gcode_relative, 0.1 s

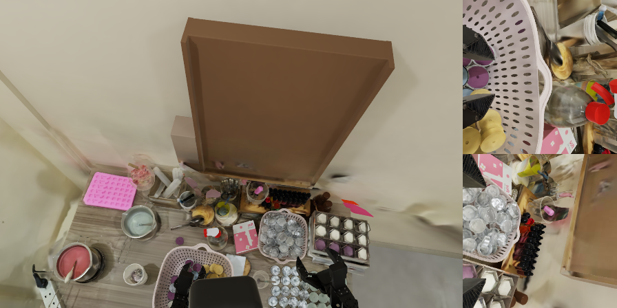R 277 -315 238, 80 25 -54, 29 -96 -1, 108. L 237 109 67, 73 -19 -66, -25 -97 0, 47. Camera 62 -4 1375, 47 -2 -88, 0 -100 2

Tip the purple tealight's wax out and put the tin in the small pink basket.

T2 G91 G1 X-0.7 Y-0.3 Z-8.3 A-0.1 B0.1 C0.2 S46.0
